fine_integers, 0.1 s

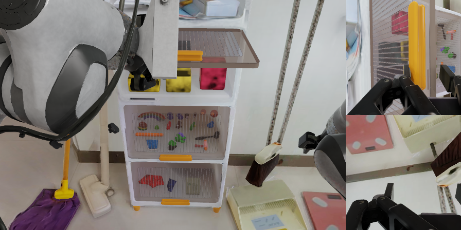R 285 -376 406, 48 -12 -87, 25 97 0, 89. L 226 81 709, 78 -32 -53, -56 2 -83, 48. Camera -322 33 947, 83 2 -56, 3 -100 0
28504,-37618,40640,3253,26001,-865,8863,22587,8087,70928,-15314,18598,-11657,4846

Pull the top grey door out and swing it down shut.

28507,-37629,40647,3238,25995,-882,8880,23136,7967,66396,-15658,18613,-11711,5007
